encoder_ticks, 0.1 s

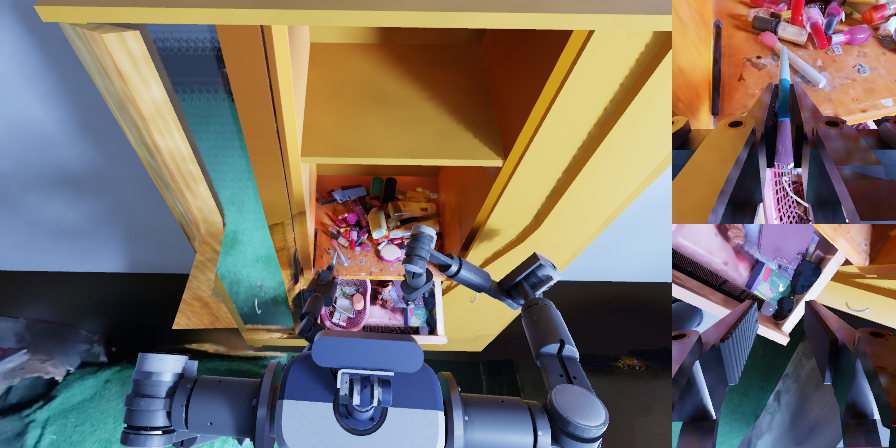R joints -27 83 33 -105 50 132 39, 393 -190 107, 20 -21 -96, 54 -79 29, 34. L joints 76 101 126 102 -156 70 -25, 501 88 44, 81 -14 -57, -17 -99 0, 8. Camera -128 37 1254, 56 3 -83, 7 -100 1
1739,2998,2418,853,2620,3553,2489,34,2909,3202,3484,3211,278,2850,1763,8

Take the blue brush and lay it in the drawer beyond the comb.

1740,3035,2455,955,2596,3511,2563,36,2909,3202,3484,3211,278,2850,1763,1
